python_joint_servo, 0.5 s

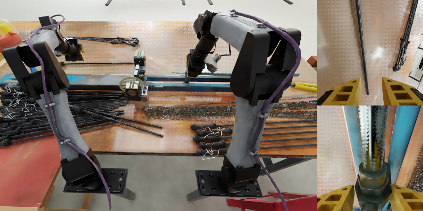R joints 10 120 110 -70 -11 100, 434 -125 133, 15 22 -96, -99 0 -15, 37. L joints 25 139 127 -39 20 -71, 584 437 124, 69 -6 -72, 72 0 69, 22. Camera -82 1 551, 60 2 -80, 2 -100 -1
right.servo_j([0.171, 2.088, 1.928, -1.225, -0.188, 1.741])
right.gripper.move(0.037)
left.servo_j([0.435, 2.418, 2.223, -0.680, 0.352, -1.237])
left.gripper.move(0.022)

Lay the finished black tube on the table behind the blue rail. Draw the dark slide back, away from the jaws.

right.servo_j([-0.205, 2.105, 1.958, -1.308, -0.221, 1.315])
right.gripper.move(0.000)
left.servo_j([0.273, 1.875, 1.793, -0.876, 0.172, -1.354])
left.gripper.move(0.057)
